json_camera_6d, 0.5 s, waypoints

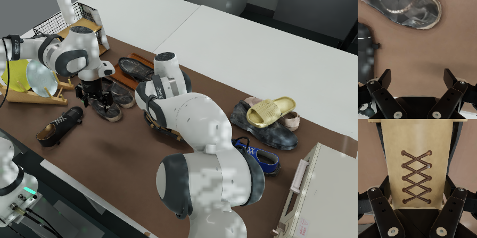R -20 22 1089, 6 67 74, 57 -63 53, 73. L -342 -41 1062, -8 72 69, 96 25 -15, 87. Camera 965, 1 -60 -80
{"right": {"position": [-0.020, 0.022, 1.089], "rotation": [-0.823, -0.387, 0.416, 0.565, -0.632, 0.530], "gripper": 0.073}, "left": {"position": [-0.342, -0.041, 1.062], "rotation": [0.275, -0.645, 0.713, 0.958, 0.246, -0.147], "gripper": 0.087}}

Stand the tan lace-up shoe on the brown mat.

{"right": {"position": [-0.044, 0.054, 1.066], "rotation": [-0.562, -0.595, 0.574, 0.826, -0.440, 0.353], "gripper": 0.033}, "left": {"position": [-0.382, -0.003, 1.034], "rotation": [0.437, -0.573, 0.693, 0.894, 0.361, -0.265], "gripper": 0.088}}
